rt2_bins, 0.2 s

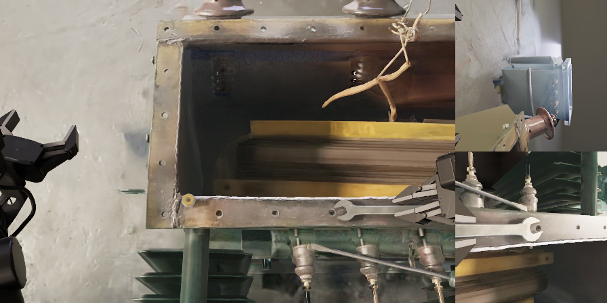R 401 -285 219, 0 61 -79, 100 0 0, 18. L 568 336 237, 93 -26 -25, -27 -96 1, 107. Camera 183 18 1007, 38 0 -93, 0 -100 0

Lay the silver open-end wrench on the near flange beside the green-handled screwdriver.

0 128 128 128 128 128 127 119 128 128 128 128 128 128 0
